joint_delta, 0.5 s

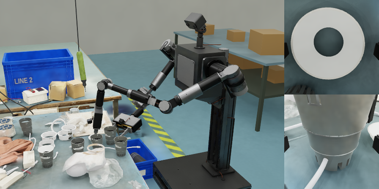R joints 135 -100 -141 -71 -5 35 34, 670 165 48, 80 55 -23, 57 -82 0, 82. L joints -149 -104 133 -49 -25 93 -29, 771 118 43, 17 -4 -99, -21 -98 1, 82. Torso joints 495. Base. Head 8 40. Camera 1061 1722 870, -32 -88 -34, -94 34 0

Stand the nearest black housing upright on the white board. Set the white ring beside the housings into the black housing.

R539481488558503482527499 L501504520512481480496499 B500500500 E499500
